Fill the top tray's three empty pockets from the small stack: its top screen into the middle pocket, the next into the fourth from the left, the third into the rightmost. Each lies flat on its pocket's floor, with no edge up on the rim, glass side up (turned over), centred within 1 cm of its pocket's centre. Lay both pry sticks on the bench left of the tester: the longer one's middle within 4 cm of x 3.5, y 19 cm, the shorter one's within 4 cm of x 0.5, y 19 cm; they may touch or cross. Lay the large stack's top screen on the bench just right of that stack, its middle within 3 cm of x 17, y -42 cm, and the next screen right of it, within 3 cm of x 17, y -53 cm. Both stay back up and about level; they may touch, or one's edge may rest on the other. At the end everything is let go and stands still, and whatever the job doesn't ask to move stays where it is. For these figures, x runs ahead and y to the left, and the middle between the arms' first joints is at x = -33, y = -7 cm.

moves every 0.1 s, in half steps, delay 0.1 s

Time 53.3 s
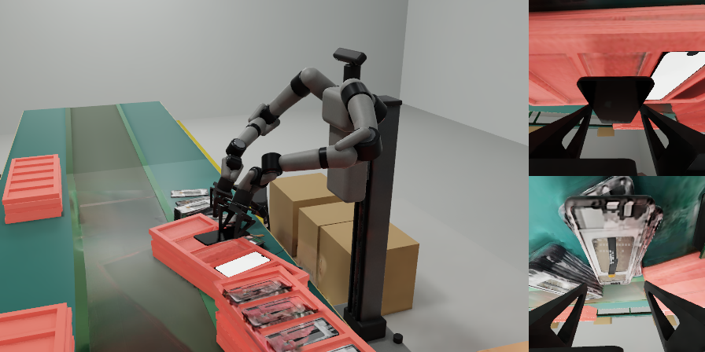C520 R455696693459591491521500402088e509622776 L475678609462586467564499423076e577605611

R501506503 L494504504
R503506503 L497500503
R501504503 L497500503
L495498502
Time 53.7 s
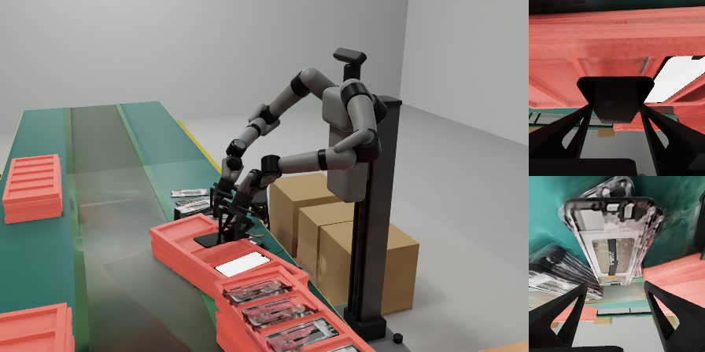C520 R455697693459591491521500402088e509622775 L475679609462586467564499423076e577606611

L496498501
hold
hold
hold
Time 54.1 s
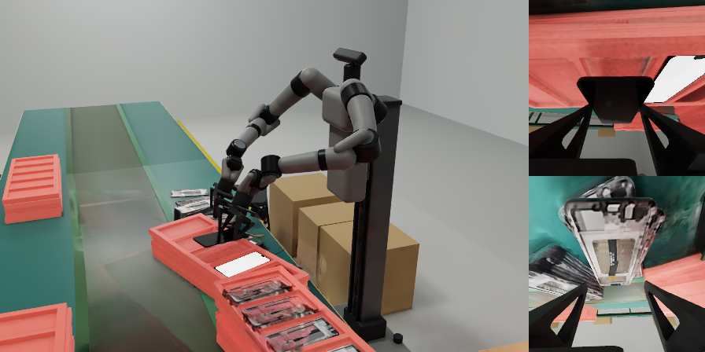C520 R455697693459591491521500402088e509623776 L475679610461586468563500423076e577607611

R505516504500502500500 L497512497
R509532505500504500500 L493526495499498502490
R511534506 L496528499
R506522500 L501526504
R499512496 L499512502
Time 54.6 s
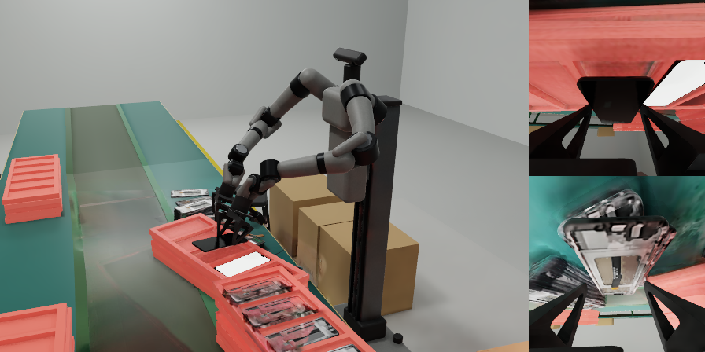C520 R457702695459591492519500402088e510625775 L474683609461586467564500423076e576608612

R498510495
R501508496
hold
R499498496
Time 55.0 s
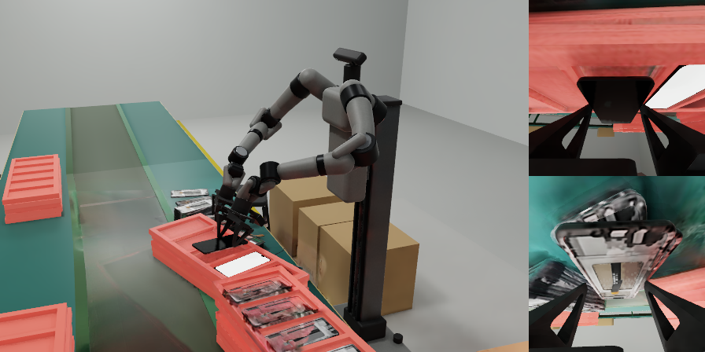C520 R456704694458591492519500402088e510626775 L474684609461586467564500423076e576609612

R499498496
R499498496
hold
hold
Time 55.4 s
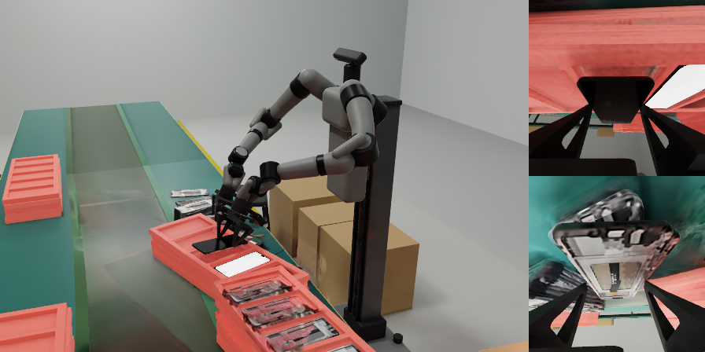C520 R457704694458591492519500402088e510626775 L474684609461586467564500423076e576609612

hold
R500498500500500500471 L502510501
R500498500500500500471 L502522501
R500498500500500500483 L504524501501500496490
R500498500500500500484 L509522505504500495490
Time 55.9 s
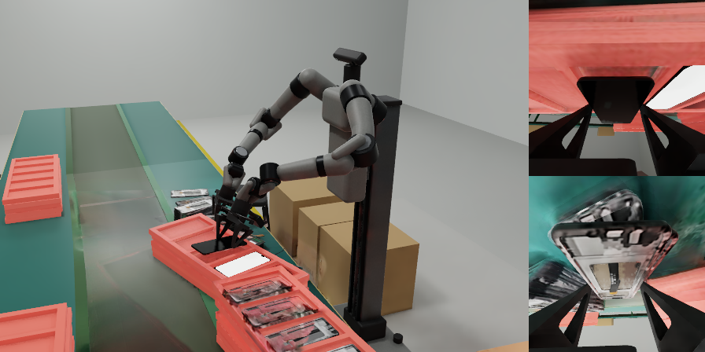C520 R457704694459591492519500402076e510626775 L473686608460586467564500423076e575610612

R500494500500500500484 L508514507506500494490
R500488500 L505512508507500492490
R501482503 L504510506509500488490
R503474499 L501506504509502488490
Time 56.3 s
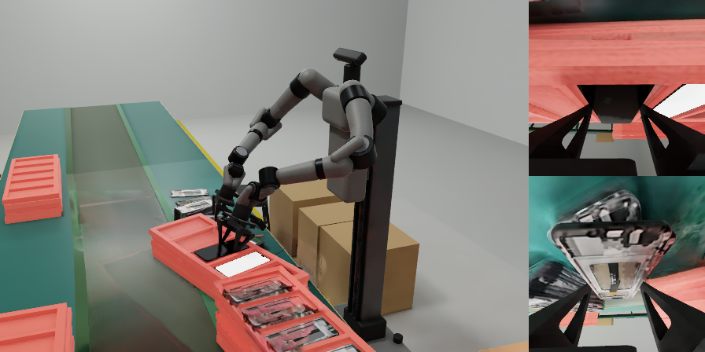C520 R457703693459591491520499402076e510625775 L475690609465589470564500424076e574612613

R499466502495502496490 L497500501505502493490
R497464508489502494490
R493456508480502491490 L499496502501500498514
R497454503472500483490 L500496500
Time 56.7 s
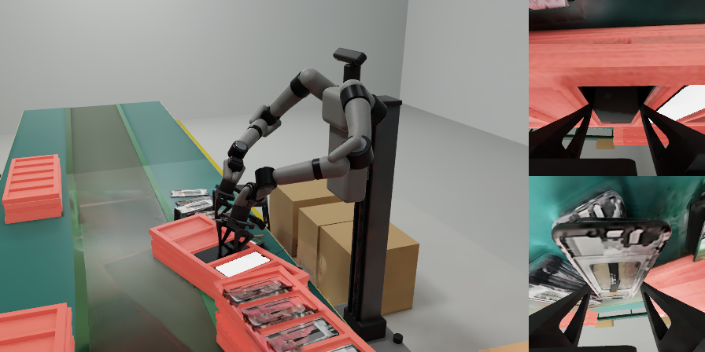C520 R458696692463591483519489402076e510622778 L475691610468591473564500423077e572612613

R497454503470500483490 L500496500
R499456504469500485490 L500496500500500500496
R505458498468500482490 L500492500
R503460497468500482490 L501490498
